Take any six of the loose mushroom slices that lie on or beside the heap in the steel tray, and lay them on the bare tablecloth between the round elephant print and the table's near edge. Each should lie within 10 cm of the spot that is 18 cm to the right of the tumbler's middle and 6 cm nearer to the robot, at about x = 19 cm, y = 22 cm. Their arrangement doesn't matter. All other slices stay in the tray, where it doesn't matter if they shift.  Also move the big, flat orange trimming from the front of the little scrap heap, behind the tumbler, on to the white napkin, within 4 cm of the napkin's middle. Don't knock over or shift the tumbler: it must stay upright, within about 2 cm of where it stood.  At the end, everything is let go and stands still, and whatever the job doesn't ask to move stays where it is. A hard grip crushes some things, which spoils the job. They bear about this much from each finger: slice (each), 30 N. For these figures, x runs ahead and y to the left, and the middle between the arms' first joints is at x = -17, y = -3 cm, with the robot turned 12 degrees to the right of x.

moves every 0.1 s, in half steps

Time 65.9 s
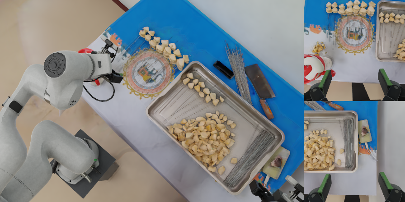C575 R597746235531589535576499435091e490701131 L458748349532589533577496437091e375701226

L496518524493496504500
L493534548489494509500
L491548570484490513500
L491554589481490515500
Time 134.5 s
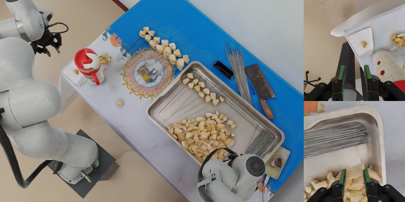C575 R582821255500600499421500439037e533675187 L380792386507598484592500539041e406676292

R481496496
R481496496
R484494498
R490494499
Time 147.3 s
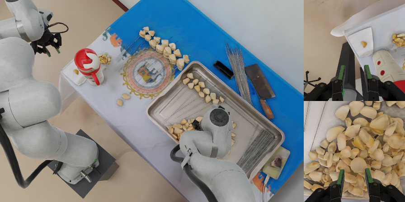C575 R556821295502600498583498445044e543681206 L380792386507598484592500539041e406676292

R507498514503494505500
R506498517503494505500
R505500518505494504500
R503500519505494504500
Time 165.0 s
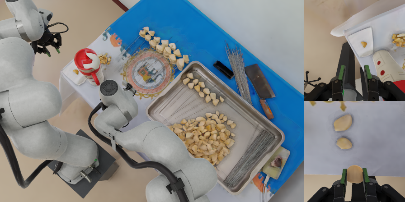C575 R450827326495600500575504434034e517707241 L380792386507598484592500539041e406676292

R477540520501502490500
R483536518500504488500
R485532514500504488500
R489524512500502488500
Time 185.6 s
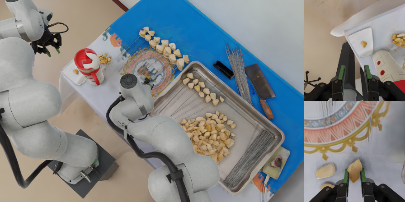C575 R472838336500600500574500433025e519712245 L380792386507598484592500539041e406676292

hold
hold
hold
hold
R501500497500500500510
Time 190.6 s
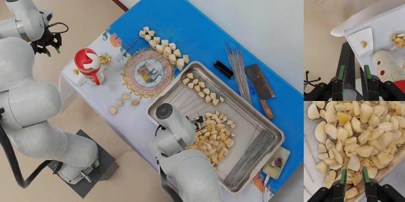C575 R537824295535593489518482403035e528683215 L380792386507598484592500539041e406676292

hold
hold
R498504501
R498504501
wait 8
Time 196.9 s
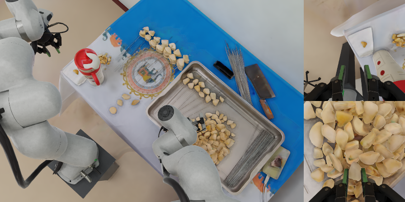C575 R540831295536593489518482403028e529686220 L380792386507598484592500539041e406676292

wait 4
R499492498
R497484499
R497472499
R496462498
R494452494
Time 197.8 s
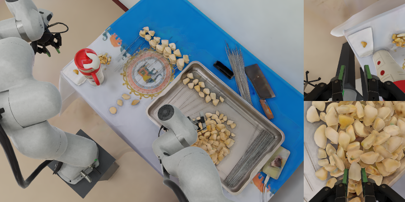C575 R540828296537593491518484403028e529685218 L380792386507598484592500539041e406676292

R492446491
R491460489
R492476488495500503500
R491490487493500504500
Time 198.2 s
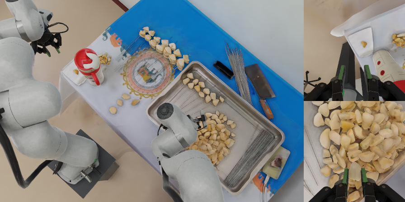C575 R540822297538592492518484403028e528683214 L380792386507598484592500539041e406676292

R493500486493502504500
R493502486492502503500
R493502486494500502500
R493502490
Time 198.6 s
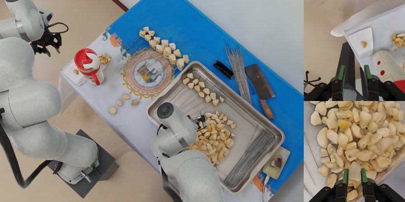C575 R539822296537592490517482403028e528683214 L380792386507598484592500539041e406676292

R497500495
R498500497
hold
hold
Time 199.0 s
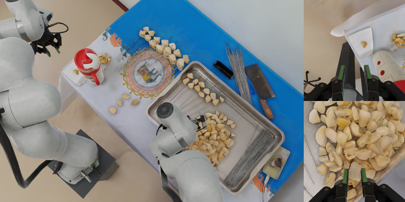C575 R539822295537592489518481403028e528683213 L380792386507598484592500539041e406676292

hold
R479482509500492507500
R459466517500484512500
R436464530501476516500
R424468537502474518500
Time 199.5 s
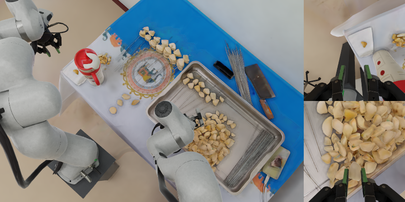C575 R532818297532594491526482405028e528682212 L380792386507598484592500539041e406676292

R417482542502472518500
R416496543501474516500
R414504547502474518500
R411510551502474518500
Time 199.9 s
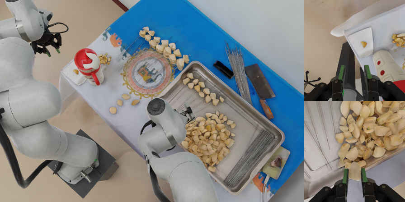C575 R520815301525597494540484410028e526682211 L380792386507598484592500539041e406676292

R409516555502472518500
R408520557503472519500
R407522558501474521500
R408522560501474521500
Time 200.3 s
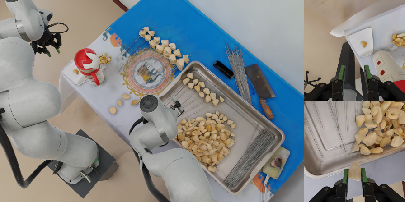C575 R506815306517599497554488417028e525683214 L380792386507598484592500539041e406676292

R408520560503474519500
R407520563503474519500
R406524561503474519500
R406526561501472521500
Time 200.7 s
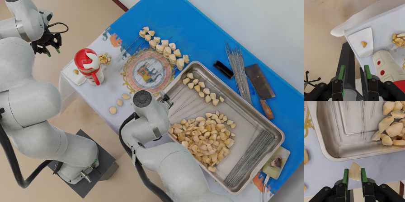C575 R493816311508600498566493425028e523686219 L380792386507598484592500539041e406676292

R408534560503476519500
R409538562502480518500
R411548561503488512500
R412554560503494508500
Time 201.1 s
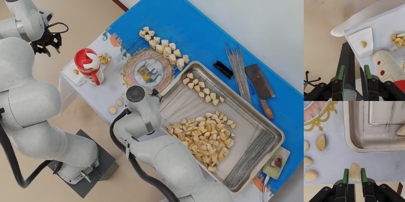C575 R480819316501600498574498433028e522691226 L380792386507598484592500539041e406676292

R414564558503498505500
R422566556
R445558550
R461556547504504499500
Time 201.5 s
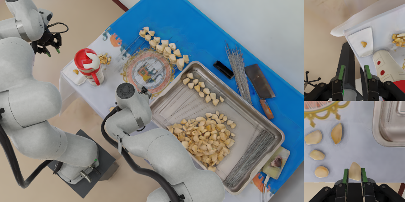C575 R469825320498600497576500435028e518697232 L380792386507598484592500539041e406676292

R473552544505506497500
R481550541507506496500
R485546539507506496500
R489540534507504496500
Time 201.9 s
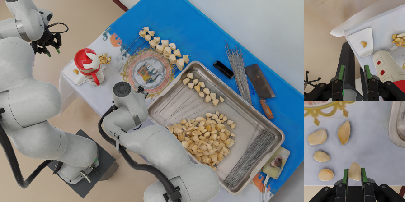C575 R464830322497600496575500434028e516702237 L380792386507598484592500539041e406676292

R495536532508504495500
R501536531508504495500
R501536528508506495500
R501538528507506496500
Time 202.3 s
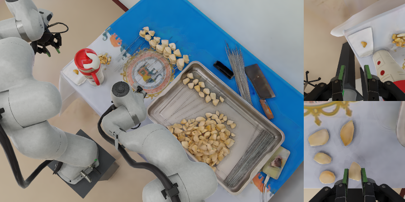C575 R463832323498600496575499434028e515704238 L380792386507598484592500539041e406676292

R503540527507504496500
R503534527508504495500
R505530526509504496500
R504524524509504496500
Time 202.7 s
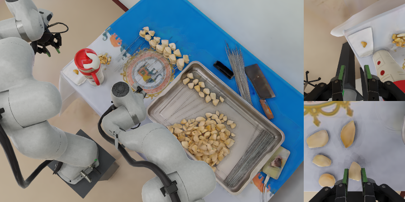C575 R463835323498600496575499434028e515705239 L380792386507598484592500539041e406676292

R505520523508504495500
R505518523508504495500
R505518523507504496500
R503518519505504497500
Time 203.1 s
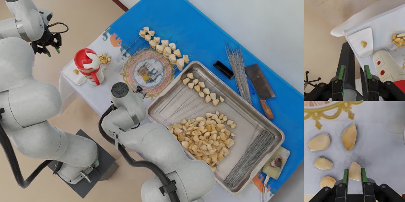C575 R463836325499600498575500434028e514706240 L380792386507598484592500539041e406676292

R502514513
R501508509
hold
hold
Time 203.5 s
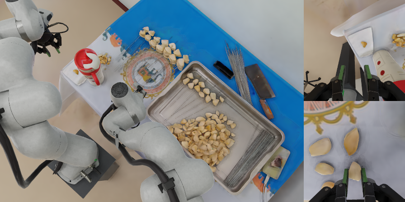C575 R464837326500600500574500433028e514708241 L380792386507598484592500539041e406676292

R501496497
R501496497
R501498494
R501498494
R502498496
R502498496
R502498496
R502498496
R502498496
R502498496
R502498496
R502498496
R502498496
R502498496
R502498496
R502496496500500500509
R502496496500500500509
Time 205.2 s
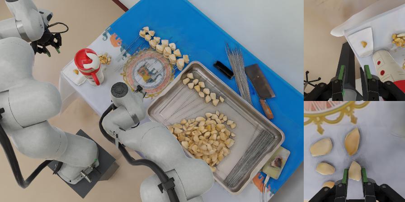C575 R463837327500600500574500433029e514708241 L380792386507598484592500539041e406676292

R506468494500500500508
R511442491
R529430479501500502500
R547428462502500503500
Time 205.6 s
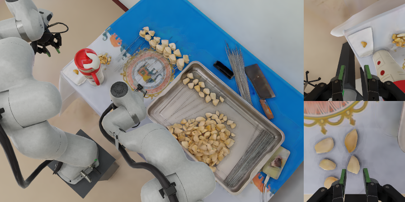C575 R465831326501600502574501433037e515703237 L380792386507598484592500539041e406676292

R563440447502500506500
R569450438501500509500
R571462437503498512500
R570470435505498511500
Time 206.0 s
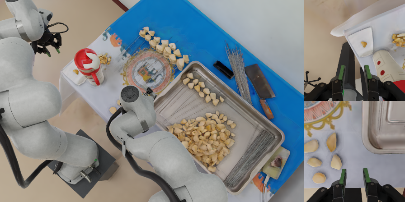C575 R475824320500600502573501432037e519695230 L380792386507598484592500539041e406676292

R570478435506498513500
R570482435508498512500
R569484438508498512500
R571486440508498512500
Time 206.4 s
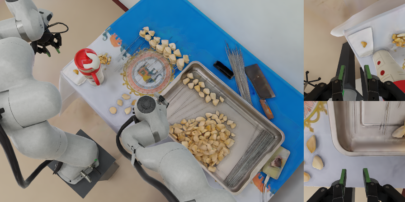C575 R488822310496600504573505432037e525687220 L380792386507598484592500539041e406676292

R569486441509498511500
R568488444509498511500
R569488445509498511500
R569486448511496510500
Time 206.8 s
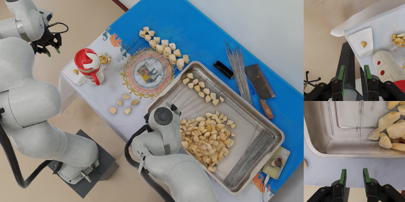C575 R498822302493600505573509432037e527682213 L380792386507598484592500539041e406676292

R570486450510496508500
R570486450512498507500
R571486451512498507500
R570486454512498507500
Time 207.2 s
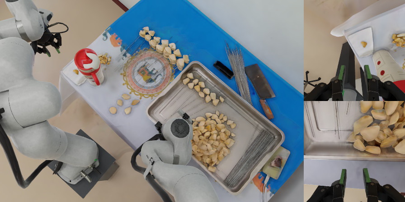C575 R511822292488599508572514432037e528679203 L380792386507598484592500539041e406676292

R573484455512496507517
R573484458512496507517
R574484456513496506514
R575486458512498504500
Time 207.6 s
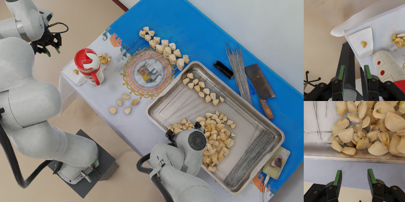C575 R522821284484598510572518433054e528676196 L380792386507598484592500539041e406676292

R578486459512498504500
R579486460512498504500
R579486460512498504500
R579486460512498504500
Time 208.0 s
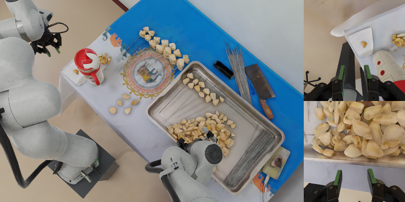C575 R534821275482597514571522433053e528675189 L380792386507598484592500539041e406676292

R579484460510496505500
R578484459510496505500
R578484459509496506500
R575484458509498506500
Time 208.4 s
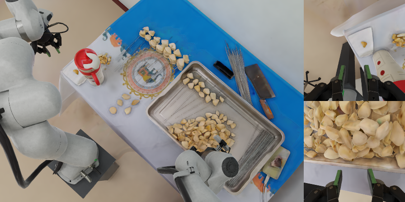C575 R546821267481597516571525434053e529674184 L380792386507598484592500539041e406676292

R551484476509498506500
R546488479509498506500
R542490484508496505500
R545494485508496505500
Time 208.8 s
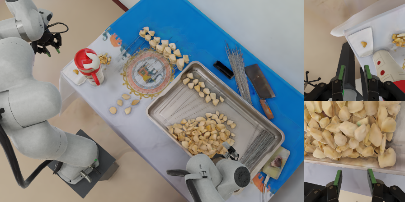C575 R553821261479596518570528435053e529674180 L380792386507598484592500539041e406676292

R536494493506498506500
R529500498505498504500
R523506502505498504500
R520510506
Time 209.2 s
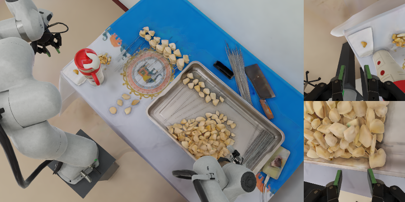C575 R557821259477595519570530435053e530674180 L380792386507598484592500539041e406676292

R520514506
R522516507
R523516509
R525518510
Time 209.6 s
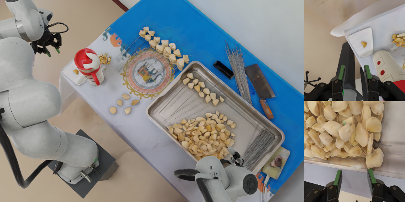C575 R557823257476595519570531435053e532674181 L380792386507598484592500539041e406676292

R528516513
R527512516
R526508519
R526504521504500495500
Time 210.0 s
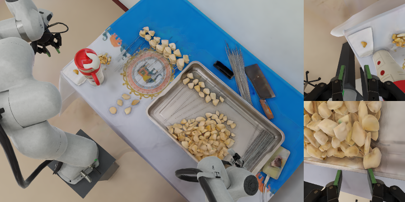C575 R558825256475595519570531435053e533674183 L380792386507598484592500539041e406676292

R525502524504500495500
R524502522504500495500
R522502524
R519502521
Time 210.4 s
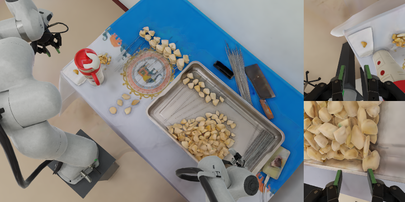C575 R560825257476595520570531436053e533674184 L380792386507598484592500539041e406676292

R514502517
R507502510
R502502506
hold
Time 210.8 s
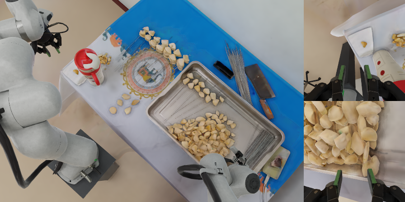C575 R561825259477595520570531436053e534675186 L380792386507598484592500539041e406676292

hold
R498498497
R498498497
R501498497
R499498498
R498498497
R498498497
R498498497
R498498497
R498498497
R498498497
R498498497
hold
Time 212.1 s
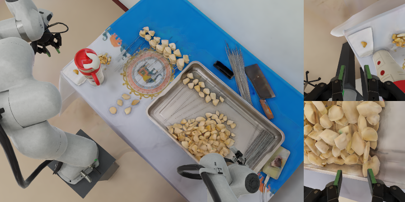C575 R561825259477595520570531436053e534675186 L380792386507598484592500539041e406676292

hold
hold
hold
hold
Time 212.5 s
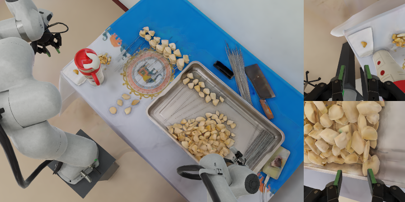C575 R561825258477595521570531436053e533675185 L380792386507598484592500539041e406676292

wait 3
R508492497496496493500
R516484492493494486500
R522486486490492480494
R524488482487494480494
